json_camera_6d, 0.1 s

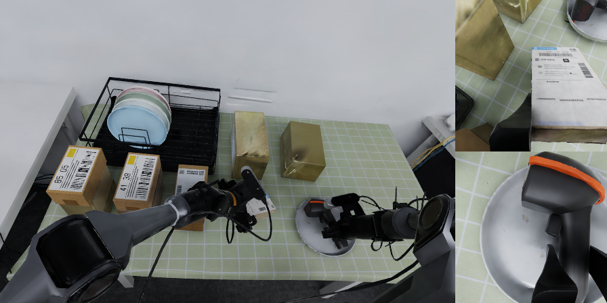R 312 228 799, -20 32 93, 95 -16 26, 40. L 44 150 740, 38 25 89, 45 79 -41, 76. Camera 765, 11 -61 -79
{"right": {"position": [0.312, 0.228, 0.799], "rotation": [-0.229, -0.935, 0.269, 0.953, -0.160, 0.256], "gripper": 0.040}, "left": {"position": [0.044, 0.150, 0.740], "rotation": [0.810, -0.556, -0.190, 0.447, 0.793, -0.413], "gripper": 0.076}}

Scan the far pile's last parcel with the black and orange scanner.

{"right": {"position": [0.313, 0.225, 0.796], "rotation": [-0.244, -0.933, 0.264, 0.949, -0.173, 0.265], "gripper": 0.000}, "left": {"position": [0.044, 0.150, 0.740], "rotation": [0.811, -0.553, -0.191, 0.445, 0.795, -0.412], "gripper": 0.036}}
